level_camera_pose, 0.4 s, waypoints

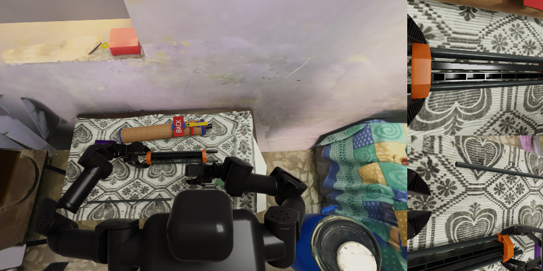R -77 1054 179, -62 78 -1, -3 -1 100, 21. L -295 1122 291, 54 84 2, 4 0 -100, 68. Camera 1153, -1 94 35, 100 1 0
R481763295438578499497499600021 L426780323554584502504500400068

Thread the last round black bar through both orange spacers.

R465769277438579498496500600021 L426781323554584502504500400052
